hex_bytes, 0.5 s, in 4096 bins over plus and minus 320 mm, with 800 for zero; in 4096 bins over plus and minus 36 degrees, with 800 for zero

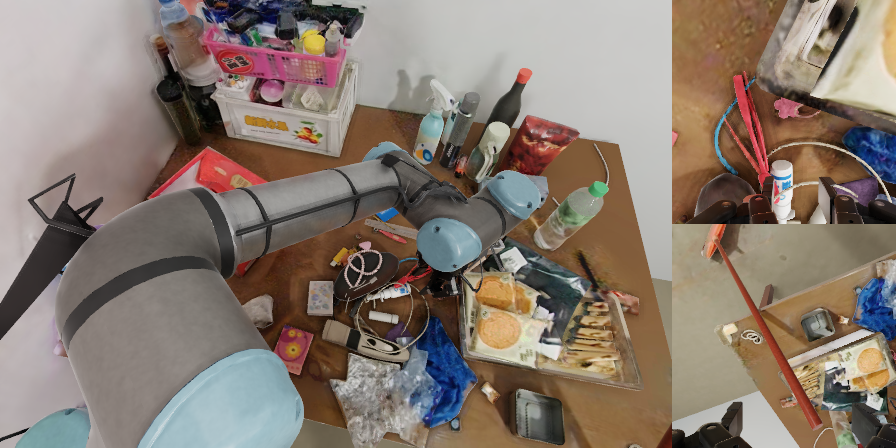R 388 375 -105, 28 88 38, -80 -1 61, 87. L 186 731 297, -25 97 -6, 23 0 -97, 40. Camera 809, 0 86 52, 100 0 0

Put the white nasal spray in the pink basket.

80080080080080080000083F80889E7FD8007F5913
